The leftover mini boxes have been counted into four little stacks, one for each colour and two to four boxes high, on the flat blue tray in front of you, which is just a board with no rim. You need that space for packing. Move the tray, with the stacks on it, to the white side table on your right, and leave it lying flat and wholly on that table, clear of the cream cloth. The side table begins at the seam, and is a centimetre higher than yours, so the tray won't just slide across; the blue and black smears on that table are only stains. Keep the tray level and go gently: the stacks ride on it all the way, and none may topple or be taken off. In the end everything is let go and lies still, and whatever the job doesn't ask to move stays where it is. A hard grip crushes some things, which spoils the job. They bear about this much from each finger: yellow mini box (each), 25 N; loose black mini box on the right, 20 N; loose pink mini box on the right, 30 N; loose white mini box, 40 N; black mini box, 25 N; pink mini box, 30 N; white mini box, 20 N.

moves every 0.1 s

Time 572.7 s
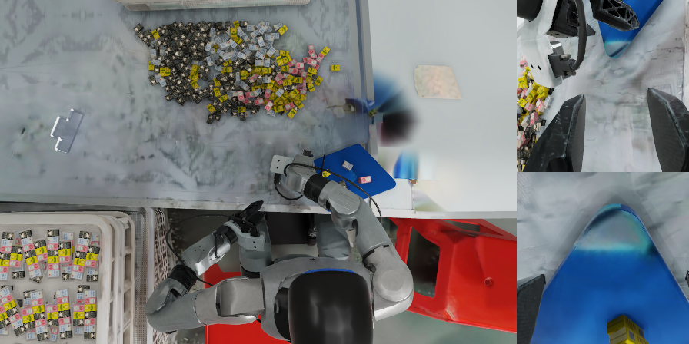C587 R535773263516599497523499597082e548698240 L505749240570545554511569428033e452697187

R500512499
R504509500
R506505499
R508504498
R506503496
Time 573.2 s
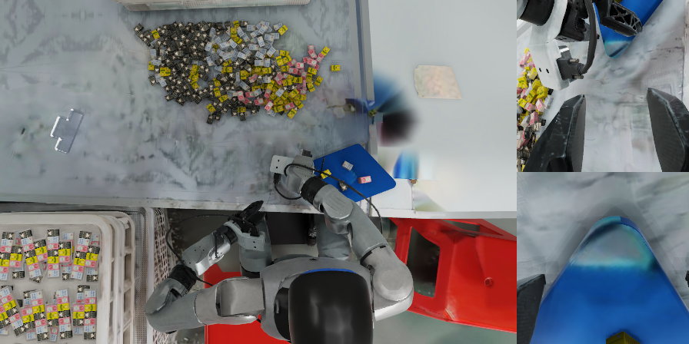C587 R536775263515599498523499597082e545699238 L505749240570545554511569428033e452697187

R506502495
R503502495
R504502495
R506503496498501500500
R507503495498501499500
